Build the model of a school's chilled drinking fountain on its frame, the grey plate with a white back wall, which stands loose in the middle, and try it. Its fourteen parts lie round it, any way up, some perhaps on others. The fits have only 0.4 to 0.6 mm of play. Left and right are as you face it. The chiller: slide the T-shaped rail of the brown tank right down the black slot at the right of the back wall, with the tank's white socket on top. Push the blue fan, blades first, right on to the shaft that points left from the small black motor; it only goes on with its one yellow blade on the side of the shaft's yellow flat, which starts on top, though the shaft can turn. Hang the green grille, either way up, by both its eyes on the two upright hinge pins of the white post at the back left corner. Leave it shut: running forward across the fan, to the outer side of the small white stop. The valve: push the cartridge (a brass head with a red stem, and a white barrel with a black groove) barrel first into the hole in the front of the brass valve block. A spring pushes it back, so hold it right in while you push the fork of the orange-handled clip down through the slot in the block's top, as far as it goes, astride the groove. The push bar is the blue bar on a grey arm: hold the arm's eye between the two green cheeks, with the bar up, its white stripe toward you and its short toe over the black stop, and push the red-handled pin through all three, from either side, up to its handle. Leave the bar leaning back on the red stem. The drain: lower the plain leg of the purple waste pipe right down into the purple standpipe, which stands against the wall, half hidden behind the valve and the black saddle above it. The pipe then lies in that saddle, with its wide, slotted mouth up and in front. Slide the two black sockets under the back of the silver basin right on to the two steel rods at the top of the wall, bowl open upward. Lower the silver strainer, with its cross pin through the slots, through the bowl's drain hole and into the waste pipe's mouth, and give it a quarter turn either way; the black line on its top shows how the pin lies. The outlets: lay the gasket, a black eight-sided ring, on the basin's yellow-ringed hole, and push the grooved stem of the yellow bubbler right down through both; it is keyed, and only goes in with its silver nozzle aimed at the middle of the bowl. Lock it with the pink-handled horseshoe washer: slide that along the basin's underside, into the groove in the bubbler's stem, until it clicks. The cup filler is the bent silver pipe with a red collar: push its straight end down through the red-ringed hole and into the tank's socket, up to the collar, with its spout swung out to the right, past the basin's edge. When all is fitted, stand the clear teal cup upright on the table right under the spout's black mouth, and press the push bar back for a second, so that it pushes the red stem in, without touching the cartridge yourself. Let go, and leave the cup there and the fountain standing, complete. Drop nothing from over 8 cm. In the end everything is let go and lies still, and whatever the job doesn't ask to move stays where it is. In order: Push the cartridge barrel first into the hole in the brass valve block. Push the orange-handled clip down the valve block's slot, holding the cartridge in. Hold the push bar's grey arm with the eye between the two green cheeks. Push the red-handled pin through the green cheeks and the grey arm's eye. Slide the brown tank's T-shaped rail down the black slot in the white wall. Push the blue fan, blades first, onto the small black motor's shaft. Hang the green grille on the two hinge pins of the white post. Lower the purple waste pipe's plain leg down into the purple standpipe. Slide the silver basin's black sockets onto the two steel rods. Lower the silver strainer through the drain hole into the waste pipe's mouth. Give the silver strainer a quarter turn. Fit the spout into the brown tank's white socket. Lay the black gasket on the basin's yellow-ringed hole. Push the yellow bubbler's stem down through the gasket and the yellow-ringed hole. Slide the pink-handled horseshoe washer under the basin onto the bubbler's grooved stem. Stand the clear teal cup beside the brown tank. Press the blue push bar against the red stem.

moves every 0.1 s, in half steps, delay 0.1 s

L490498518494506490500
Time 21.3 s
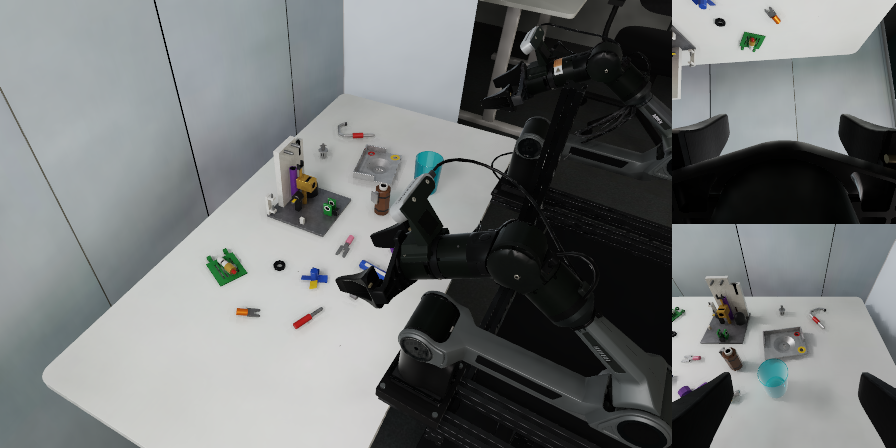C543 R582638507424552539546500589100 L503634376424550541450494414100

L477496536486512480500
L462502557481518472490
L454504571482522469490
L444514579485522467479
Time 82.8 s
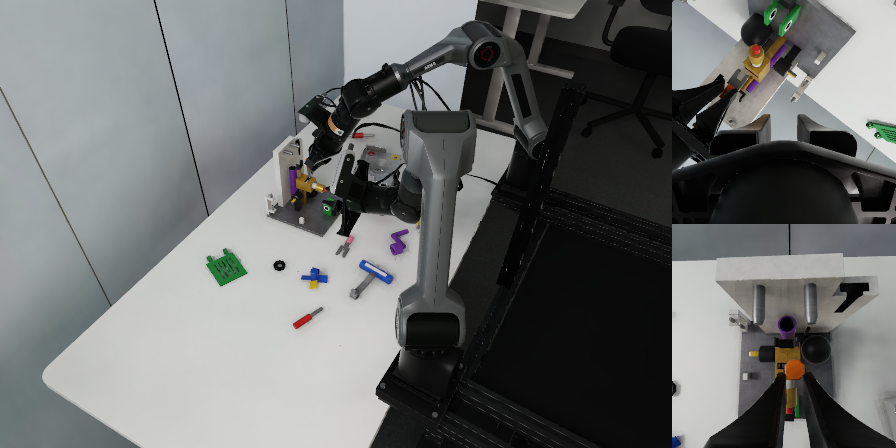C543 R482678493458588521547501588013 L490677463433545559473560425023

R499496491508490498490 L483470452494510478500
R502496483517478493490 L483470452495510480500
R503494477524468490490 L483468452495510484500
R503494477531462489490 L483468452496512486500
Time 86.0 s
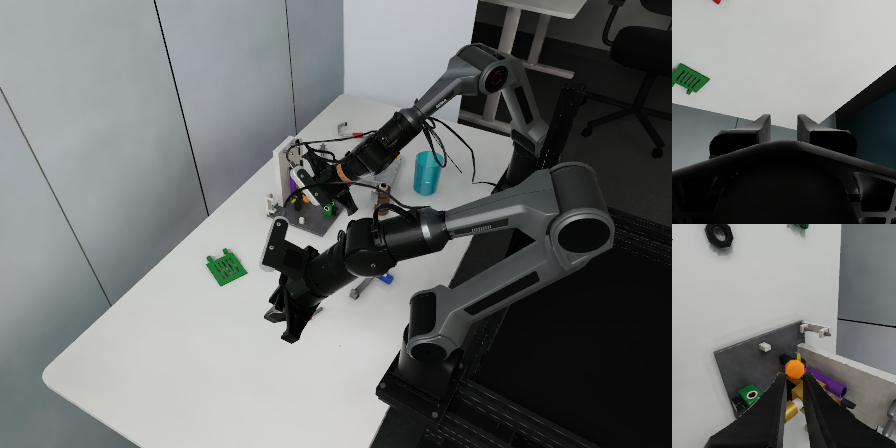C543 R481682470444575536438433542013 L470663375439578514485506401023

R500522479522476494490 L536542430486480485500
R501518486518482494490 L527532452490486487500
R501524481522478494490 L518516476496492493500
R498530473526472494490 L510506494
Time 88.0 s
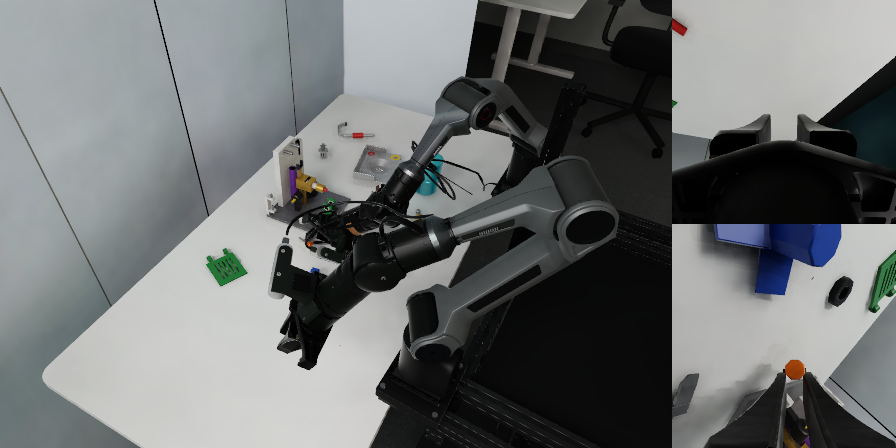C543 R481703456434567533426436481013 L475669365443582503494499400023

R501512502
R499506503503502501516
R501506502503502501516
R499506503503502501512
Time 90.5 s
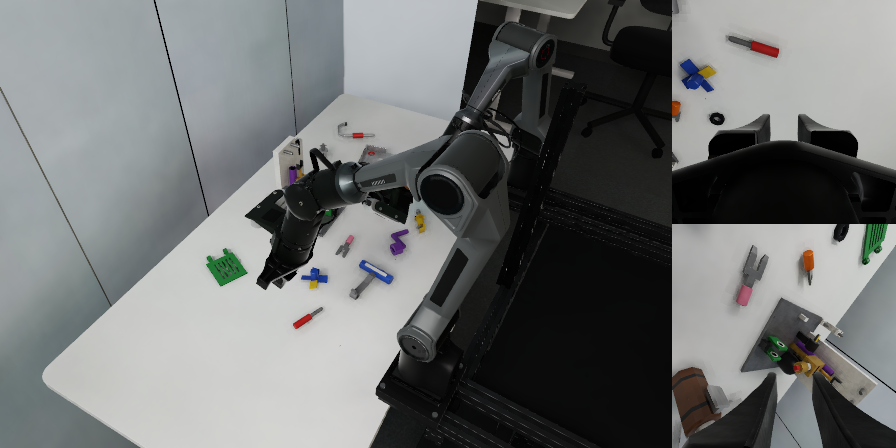C543 R510679468434566535426436481028 L472674404476596512445496417025

R608496557 L524534600477532488500
R598502549 L524538600477530493500
R592506546 L525542599477530493500
R573506538 L525546599477528497500
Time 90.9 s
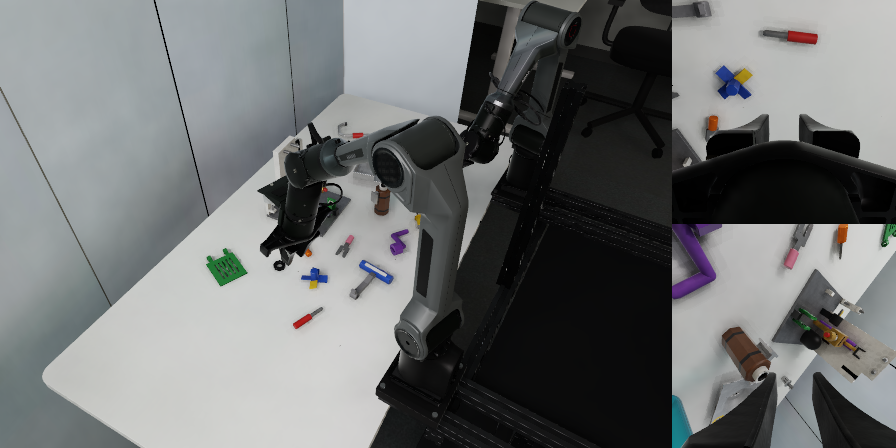C543 R526678476434567535425436480028 L474679419483598506432492428027

R558506531502502499500 L527550598477528497500
R534504519 L528556595478524499500
R519502512 L526562592479524500500
R511504510 L521562576482520501500
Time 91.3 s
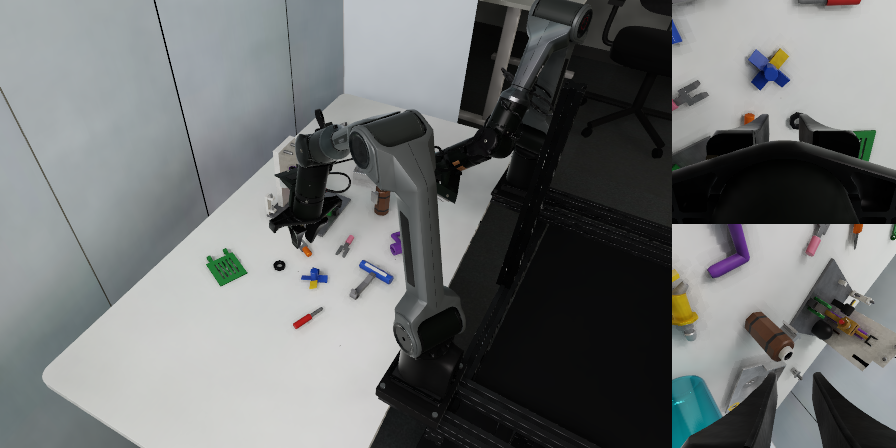C543 R535678480434566534426436480028 L478686437485599499421487440027

R511504510 L516560563485516502500
R511506510 L508550537489510502500
R511506510 L503542521492506502500
R510504508 L501526506494504501500
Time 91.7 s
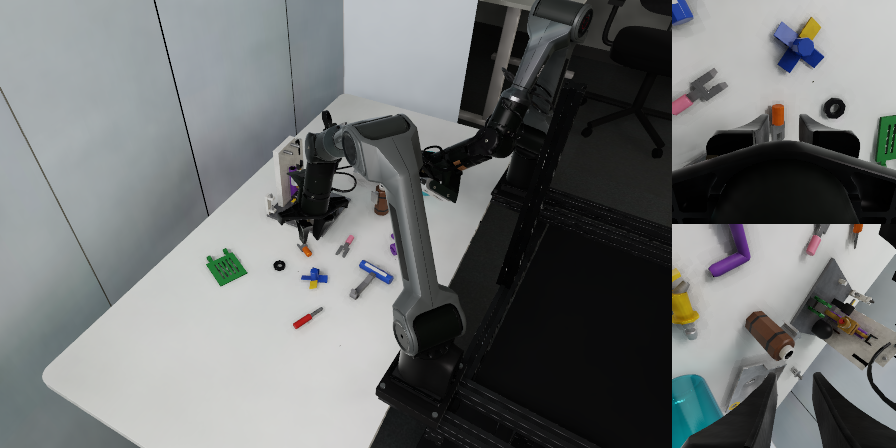C543 R535678480434566535426436480028 L481697450485599493415484449027

R506502506 L499514503
L500506500
hold
L501504497
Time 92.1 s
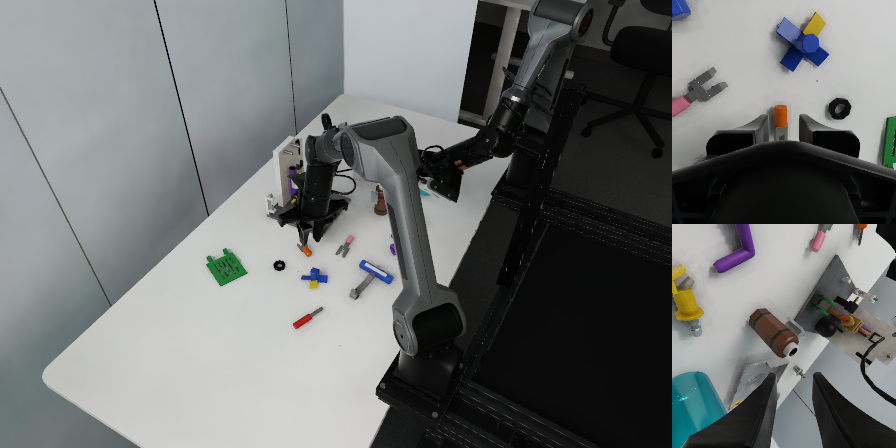C543 R536678481434567535425437480028 L481699450485599492415483450027

L501504497
L501504497
hold
hold
hold
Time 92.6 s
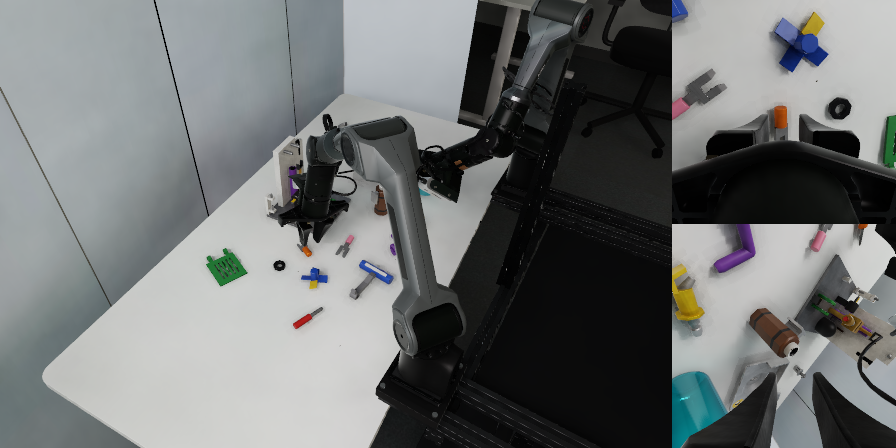C543 R536678481434567535425437480028 L481699450485598491415482451027

hold
L499516498
L496528498501500497500
L495536499
L494528501
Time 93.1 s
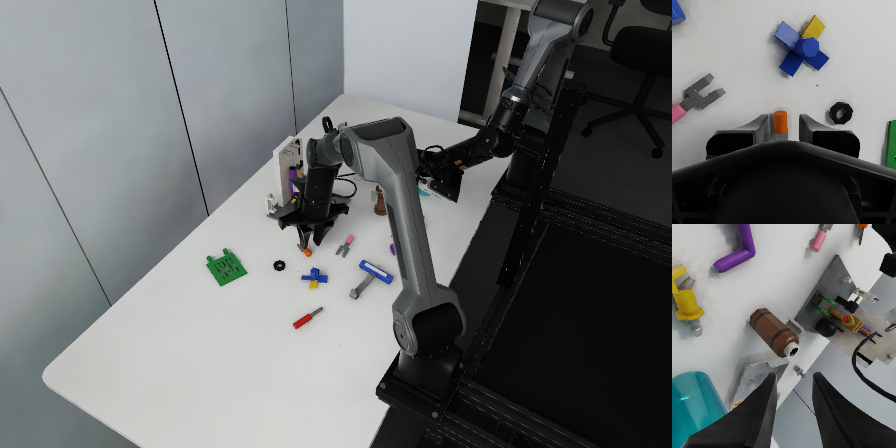C543 R536678481434567535425437480028 L481702450485598490415482451027

L496524500
L496522500
L495522499
L496520498
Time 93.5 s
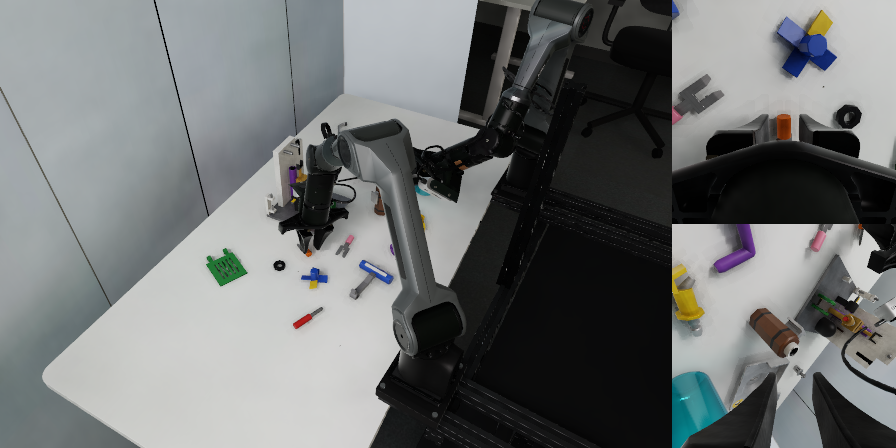C543 R536678481434567535425437480028 L481705450486598490414483452027

L495520496
L494520497
L494518497
L494514497
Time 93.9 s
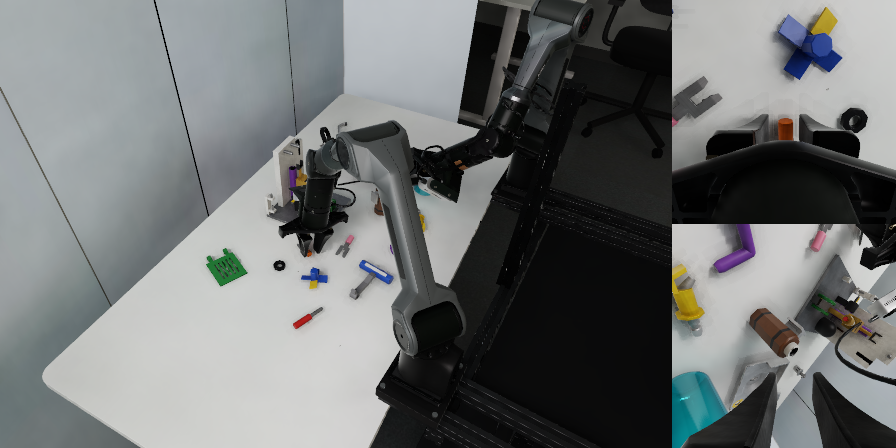C543 R536678481434567535425437480028 L481708450486599490414483452027

L496508498
L496506498502500499474
L496504498502500499474
L496504498502500499487
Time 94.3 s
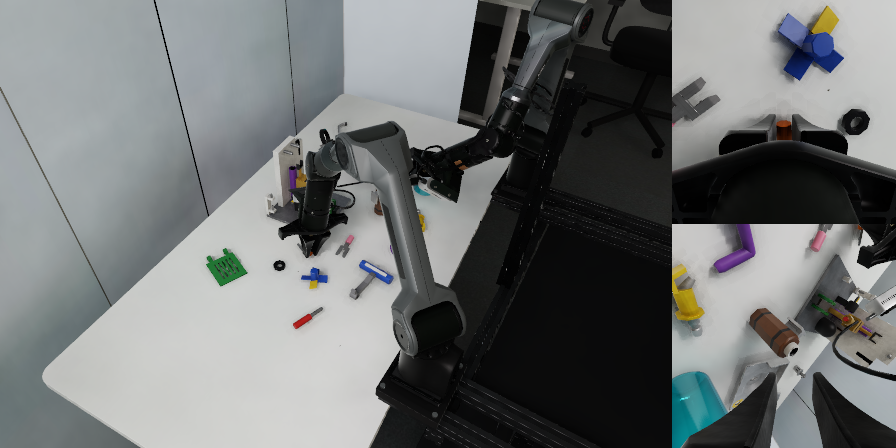C543 R536678481434567535425437480028 L481709450486599490414483452014

L496504498502500499488
L498504497502500499488
L499504498
hold
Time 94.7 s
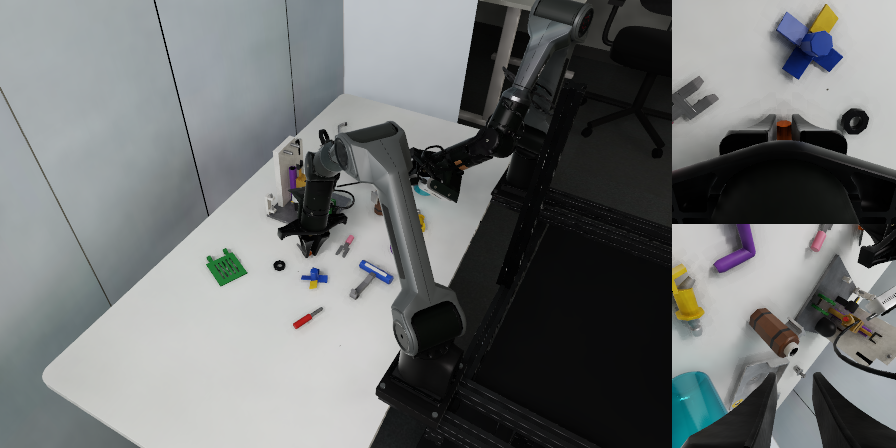C543 R536678481434567535425437480028 L481709450486599491414483452013

hold
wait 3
L499482498
L499462498
L489446477495498503490
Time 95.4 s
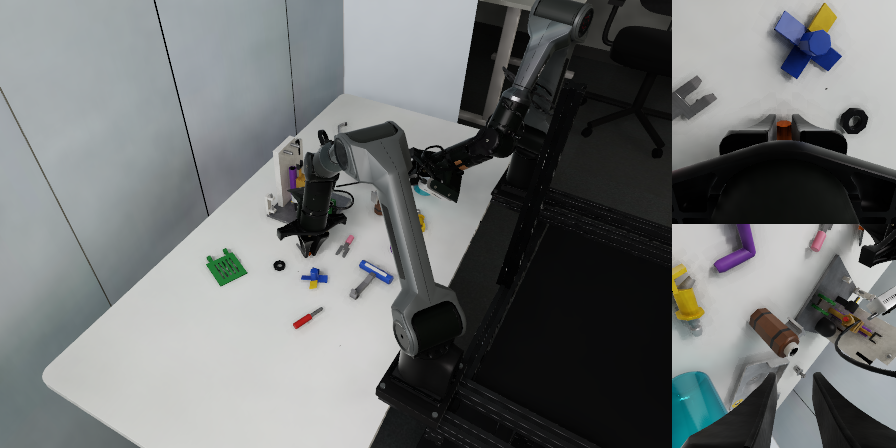C543 R536678481434567535425437480028 L480708450486599491414483452013

L480430461492498507490
L469440439487498510490
L460456428484498512490
L457468423483498515490
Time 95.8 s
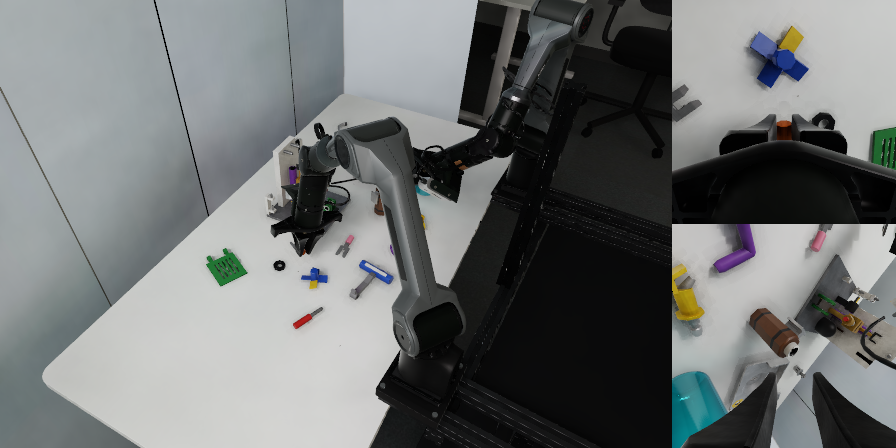C543 R536678481434567535425437480028 L477702443484598488415480451013

L458472420483496515490
L458474420483496515490
L459474422483496515490
L461476421483498515490
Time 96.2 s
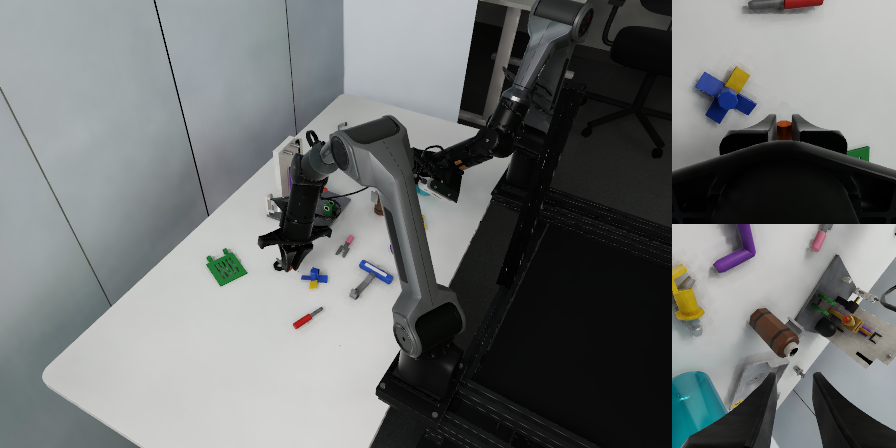C543 R536678481434567535425437480028 L470700429479595478417471452013

L462476420481498516490
L464478422483498515490
L465480421483500515490
L467480420483500515490
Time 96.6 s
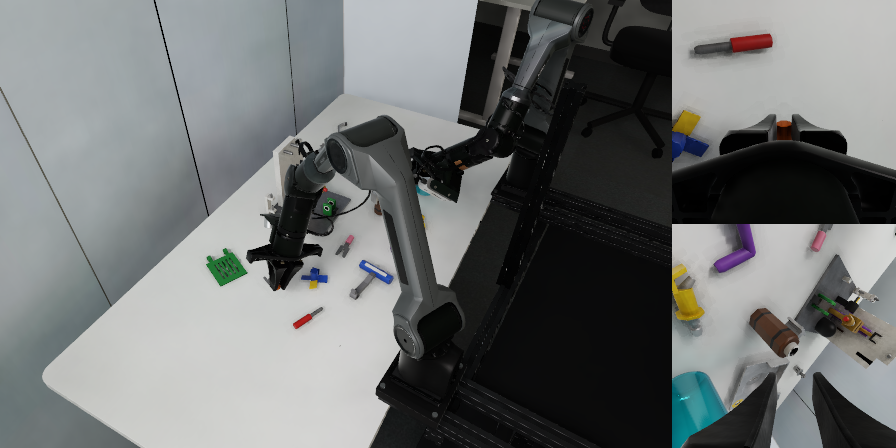C543 R536678481434567535425437480028 L466699417475592470419463454013

L469482423485500514490
L470488425485500514490
L473492430486502513490
L477492444489502513490
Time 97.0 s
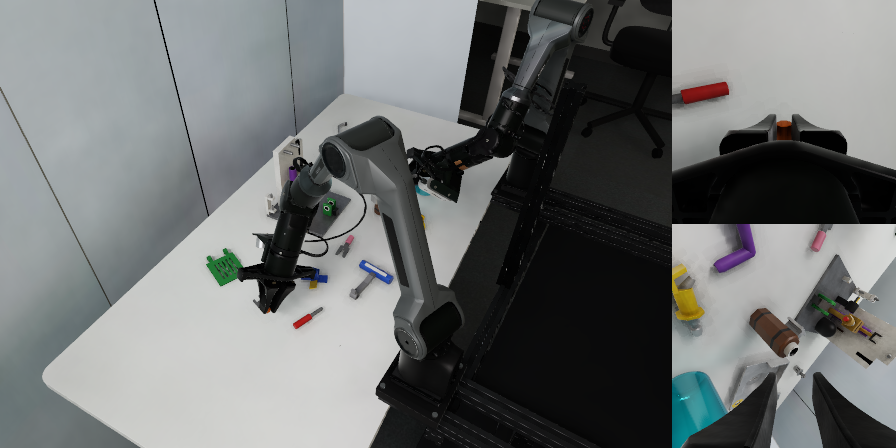C543 R536678481434567535425437480028 L462699401471586459422454459013

L481502463493502511490
L482510478496502509490
L486516487497502506490
L489512493496502505490
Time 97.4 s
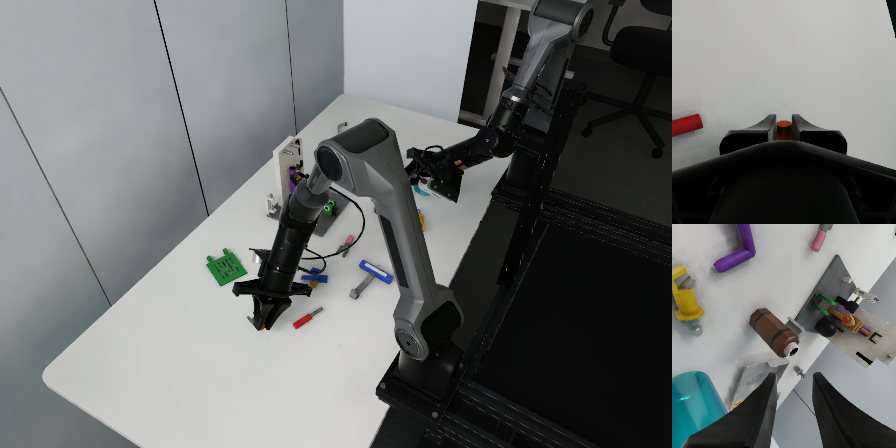C543 R536678481434567535425437480028 L460701393468584456423450461013

L492510498
L492510502
L493510504
L493508504
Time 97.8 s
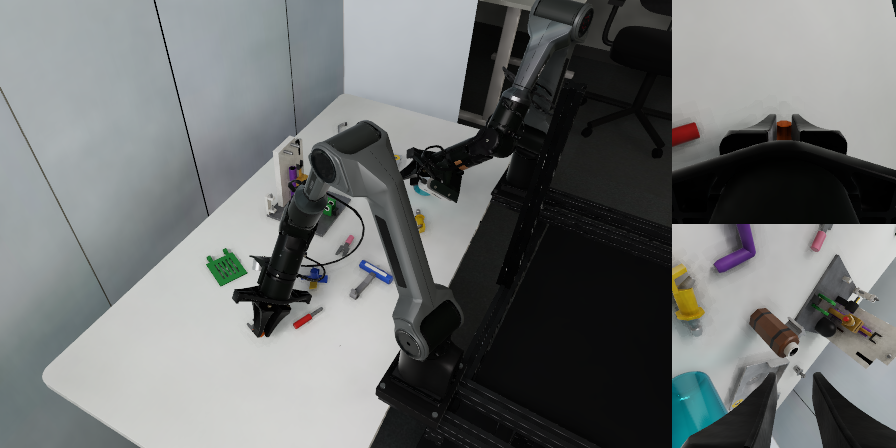C543 R536678481434567535425437480028 L459704392467583455423449462013

L493508504
L493508504
L493506504
L493500504
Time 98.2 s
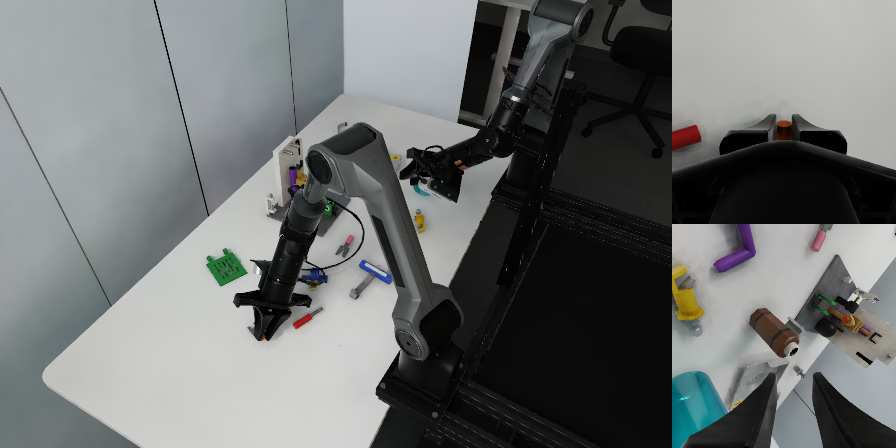C543 R536678481434567535425437480028 L460707392467583455423449462013

L494496506
L494496506500502504516
L494496506499502503516
L496496505499502503513
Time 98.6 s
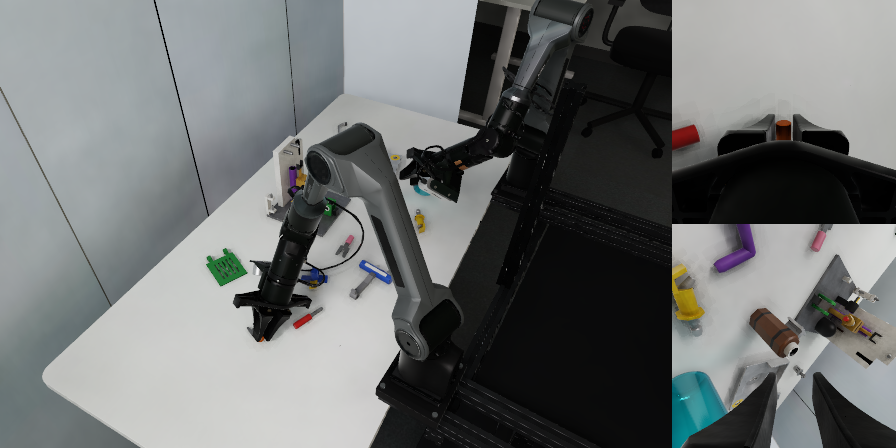C543 R536678481434567535425437480028 L459707392467583455423448462021

L497496502
L497496502
L497496502
L499496503
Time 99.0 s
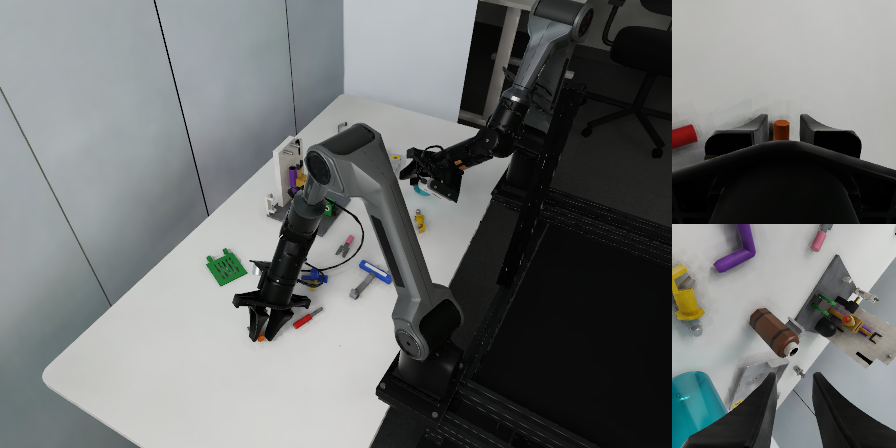C543 R536678481434567535425437480028 L459707392466583455423448462028

hold
hold
hold
hold
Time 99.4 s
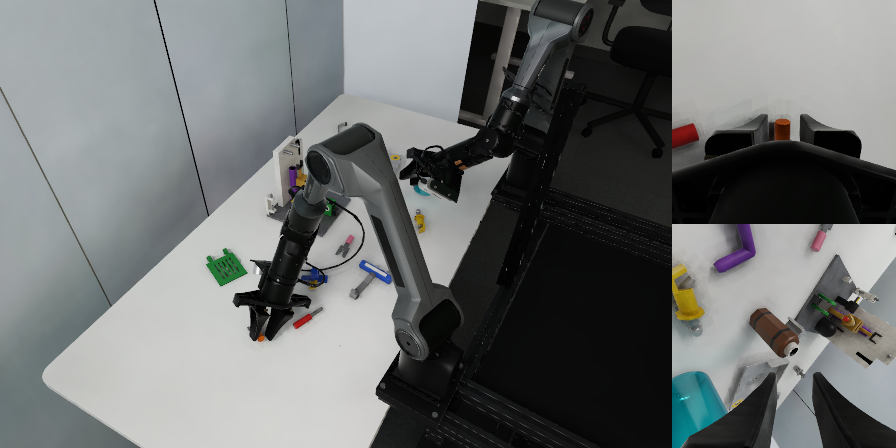C543 R536678481434567535425437480028 L459707393466583455423448463028

hold
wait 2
L501484506
L506468510500502500500
L511452515
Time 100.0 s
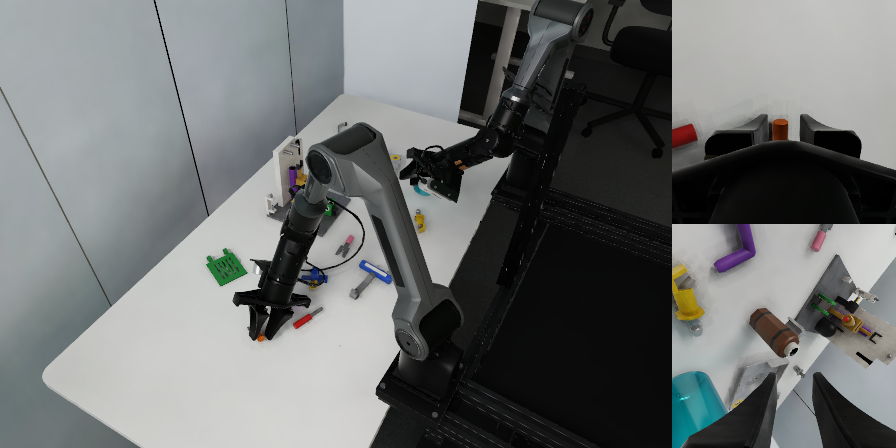C543 R536678481434567535425437480028 L459706393465582455423447463028

L514444515
L514450508503492494500
L511458503505486488500
L510470497508482479500
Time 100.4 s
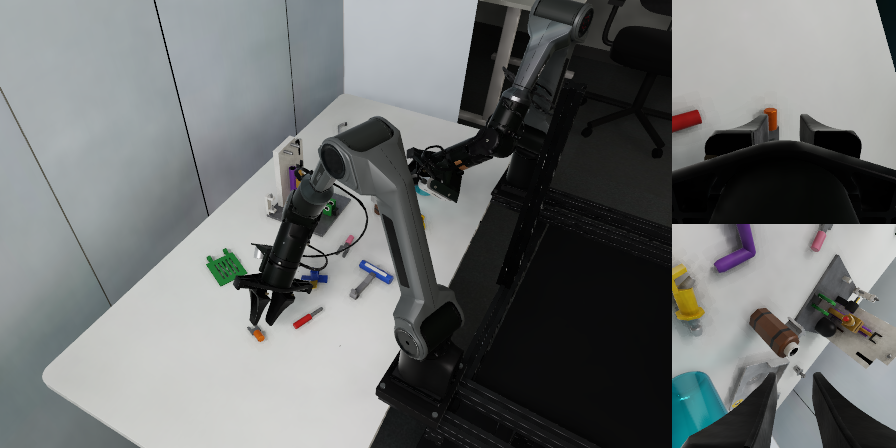C543 R536678481434567535425437480028 L460697395466583455423448463028

L508480493512482472500
L503490494518486464500
L499496498523490461500
L491502505531496459500
